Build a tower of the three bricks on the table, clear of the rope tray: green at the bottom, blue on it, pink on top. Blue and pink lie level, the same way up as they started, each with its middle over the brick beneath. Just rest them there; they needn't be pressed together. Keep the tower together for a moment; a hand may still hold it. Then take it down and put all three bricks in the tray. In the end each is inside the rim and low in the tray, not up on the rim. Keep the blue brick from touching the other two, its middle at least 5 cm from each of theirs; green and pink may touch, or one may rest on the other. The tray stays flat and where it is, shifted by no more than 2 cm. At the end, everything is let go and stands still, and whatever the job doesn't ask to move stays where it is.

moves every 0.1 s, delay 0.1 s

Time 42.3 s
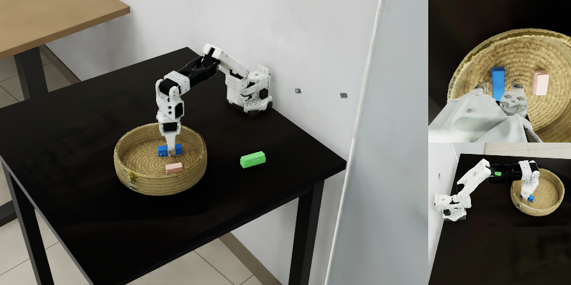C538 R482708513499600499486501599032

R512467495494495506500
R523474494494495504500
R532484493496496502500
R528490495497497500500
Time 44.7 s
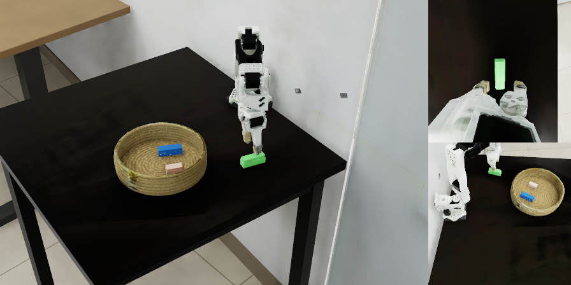C538 R529703506500600496463504593036

R505509500503500500500
R504507501
R502503500
R502501499
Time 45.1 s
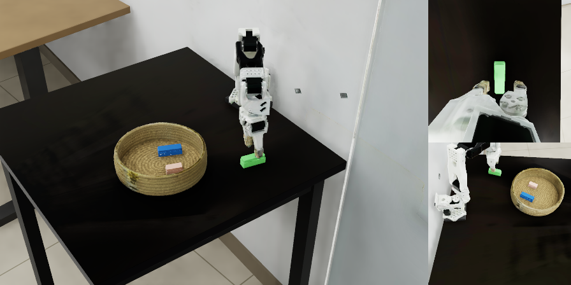C538 R530705506500600498462502593036

R502501499
R502501500
R502502500
R502501500
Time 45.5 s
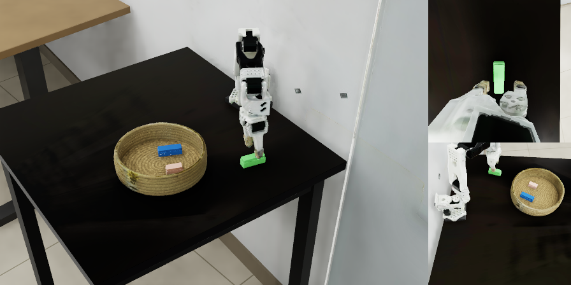C538 R530705506500600498462502593036

hold
hold
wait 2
R500505501
R500510502501500500500
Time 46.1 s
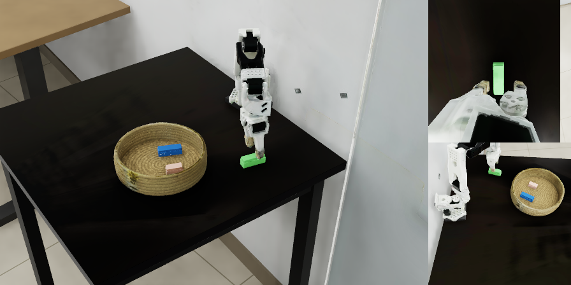C538 R530705506500600498463502593036

R500508503
R500507503
R500508501
R500509502
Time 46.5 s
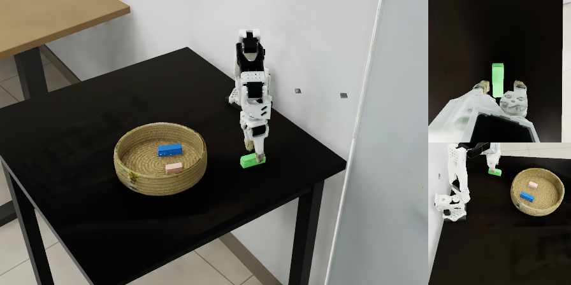C538 R530708506500600498463502593036

R500509502
R500509502
R500508502
R500504502501500500463
